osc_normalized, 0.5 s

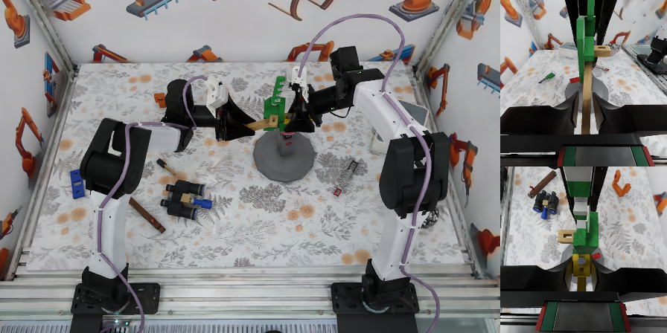R 405 -108 166, 7 85 -52, 100 -8 0, 34. L 416 -12 134, -3 -100 0, -100 3 3, 28. Camera -177 -3 948, 50 -1 -87, 0 -100 1

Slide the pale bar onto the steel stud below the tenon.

[0.000, 0.000, 0.000, 0.000, 0.000, 0.000, 1.00, 0.019, 0.137, -0.005, 0.004, -0.006, 0.006, 0.37]
